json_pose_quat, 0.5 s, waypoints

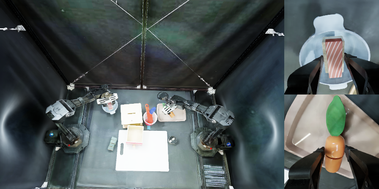R 220 -222 39, 0 -1 -100, 65 -76 0, 35. L 255 241 46, 1 -1 -100, 34 -94 2, 36. Camera -214 10 1241, 43 -1 -90, 2 -100 2
{"right": {"position": [0.220, -0.222, 0.039], "rotation": [0.003, 0.939, 0.344, -0.004], "gripper": 0.035}, "left": {"position": [0.255, 0.241, 0.046], "rotation": [0.008, 0.985, 0.172, 0.004], "gripper": 0.036}}

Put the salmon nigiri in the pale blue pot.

{"right": {"position": [0.221, -0.222, 0.029], "rotation": [0.004, 0.940, 0.340, -0.001], "gripper": 0.000}, "left": {"position": [0.254, 0.242, 0.031], "rotation": [0.002, 0.986, 0.169, -0.001], "gripper": 0.000}}
